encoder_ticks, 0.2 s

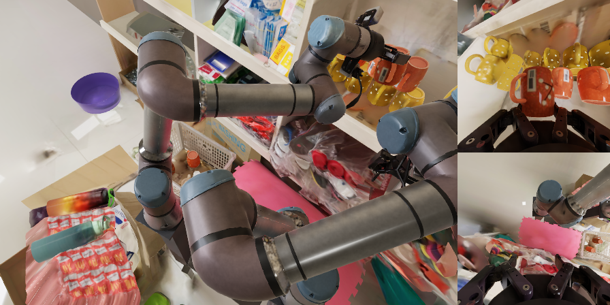R joints 45 -125 105 -70 -90 -45, 253 -344 1077, 0 0 -100, -1 100 0, 88. L joints 38 -76 83 -164 -82 -17, 608 -230 1206, 66 -63 -40, 60 77 -22, 65. Camera -248 -144 1723, 49 28 -82, 49 -87 0
2563,628,3245,1255,1022,1539,88,2479,1187,2997,187,1110,1859,65

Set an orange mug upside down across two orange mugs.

2563,628,3245,1255,1022,1539,88,2491,1196,2985,161,1081,1876,24
